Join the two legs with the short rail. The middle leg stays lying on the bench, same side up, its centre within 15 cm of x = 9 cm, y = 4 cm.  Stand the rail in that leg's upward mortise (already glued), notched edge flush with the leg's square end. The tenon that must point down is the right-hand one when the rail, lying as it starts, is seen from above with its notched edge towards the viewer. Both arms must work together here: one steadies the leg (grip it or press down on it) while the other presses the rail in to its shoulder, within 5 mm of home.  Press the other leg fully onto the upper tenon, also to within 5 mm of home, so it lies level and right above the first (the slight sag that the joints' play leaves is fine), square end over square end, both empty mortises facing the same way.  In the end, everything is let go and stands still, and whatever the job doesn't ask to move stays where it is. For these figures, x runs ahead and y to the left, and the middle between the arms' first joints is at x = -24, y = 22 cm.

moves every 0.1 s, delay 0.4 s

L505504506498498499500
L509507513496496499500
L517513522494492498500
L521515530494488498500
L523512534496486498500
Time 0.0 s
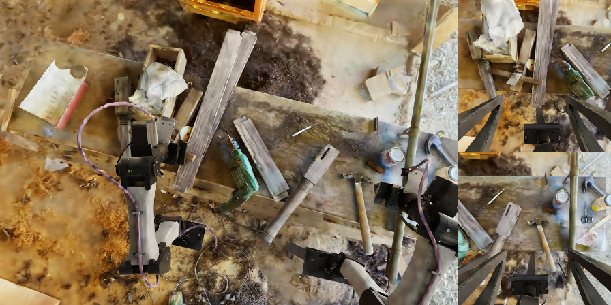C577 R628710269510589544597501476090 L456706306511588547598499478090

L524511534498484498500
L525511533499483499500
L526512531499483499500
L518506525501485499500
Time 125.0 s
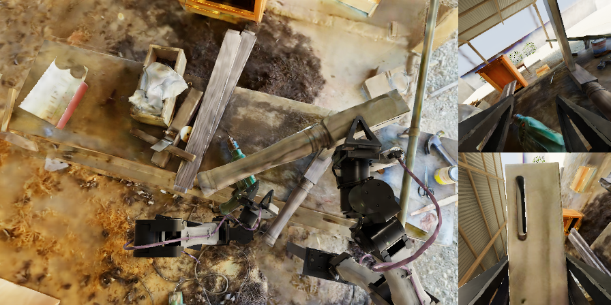C577 R573644301512508599508599491059 L534730274552505585573549453061

L492536501500500521500
L492536500500500521500
L492536500500500521500
L492536501500500521500
L492536500500500521500
L492536500500500521500
L492536500500500521500
L493536500500501521500
L493536500500501521500
L493533500500500520500
L494529501500500518500
L494528501500500518500
L494528500500500517500
L494528500500500517500
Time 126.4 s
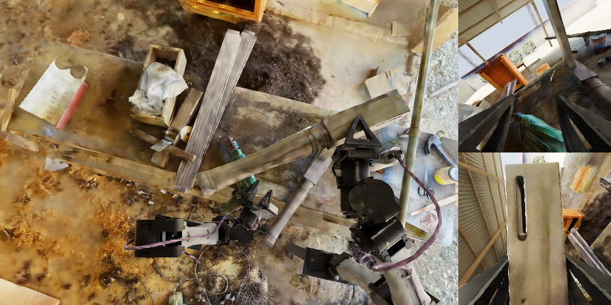C577 R573644301512508599508599491059 L534732274552507585572551453061

L494527501500500517500
L494527501500500517500
L494527501500500517500
L494527501500500517500
L494527501500500517500
L494526500500500516500
L495522500500500514500
L496516500500500511500
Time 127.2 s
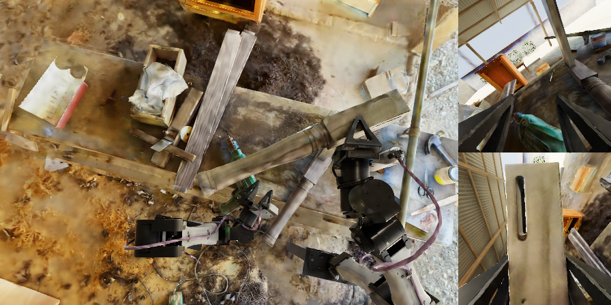C577 R573644301512508599508599491059 L534733274552507585571552452061

L497513500500500509500
L497512500500500508500
L498511500500500508500
L497511500500500508500
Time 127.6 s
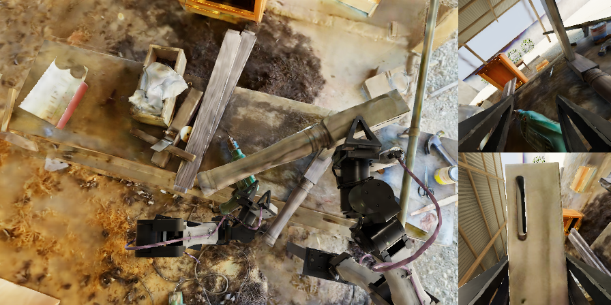C577 R573644301512508599508599491059 L533736274551511585567557452061

L497511500500500508500
L497511500500500508500
L497511500500500508500
R502502499501498500490 L503511502499500506500
R505504499501496500490 L509512504498500504500
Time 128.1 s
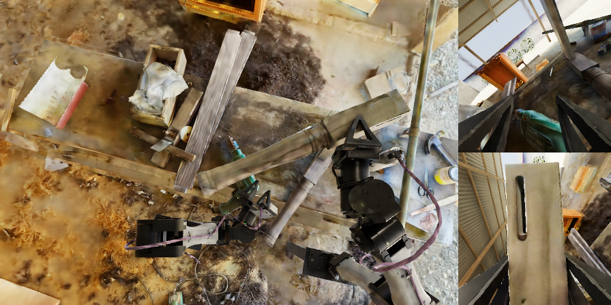C577 R573644301512508599508599491059 L533737274551511585567557452061

R510510498502492501490 L522513509496500500500
R513515499503487501490 L535508512494501495500
R506513501503488500490 L531501509494501493500
R502512502504485500490 L534499509493502491500
R499511503505482500490 L536502510493502490500
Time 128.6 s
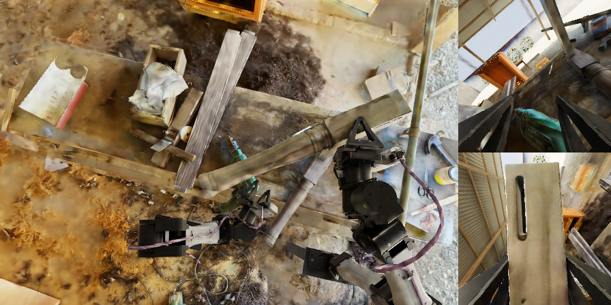C577 R575645300511507599507599492059 L534740275550514585565559452061

R495511503504483500490 L532504510494501492500
R499513502504483499490 L534505511493502492500
R500511501506482500490 L537504511492502490500
R498511501505483499490 L533502510493501491500
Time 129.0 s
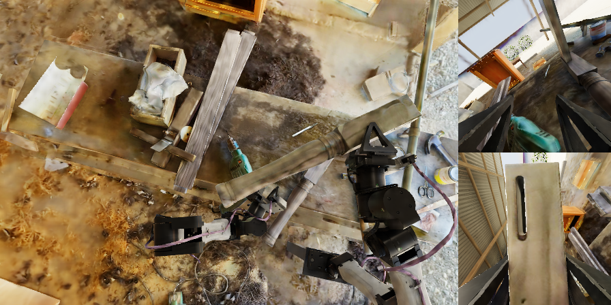C577 R582649299505505600506600495059 L543741278552515584569552449061

R499512500505482499490 L535504510493502491500
R499512500506480500490 L537506511492502491500
R497512500505482500490 L532505510493501493500
R499515500504481500490 L534502510492501493500
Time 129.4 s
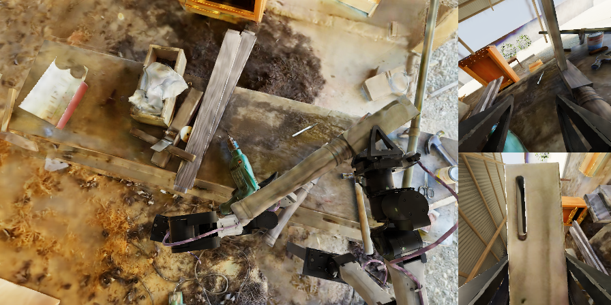C577 R587653298493502600504600498059 L553743282553515583573541446061

R500516500505479500490 L535501510492501493500
R502520499505477501490 L541500513491502493500
R503522498504478501490 L540503514491502494500
R496517498502481501490 L528507509492501498500
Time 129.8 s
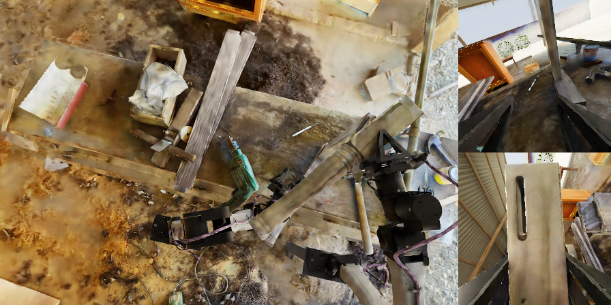C577 R591656298483498598504600503059 L564743286556514582577530443061

R491514498501484500490 L524507507493501499500
R491512499499487501490 L522508506493501500500
R495516502497491501490 L523507507493501500500
R500522505494494502490 L520507507494501501500
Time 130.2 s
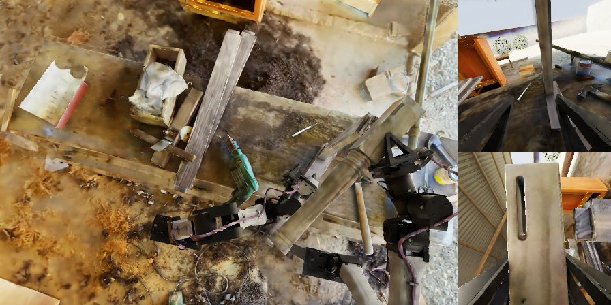C577 R597660297469491595502600510059 L576740290558512580579515441061

R502525508493497502490 L516508505495501502500
R502527510491498502490 L513510504495501502500
R503527510491499502490 L512510503496501503500
R503527511490500502490 L511509504496500503500
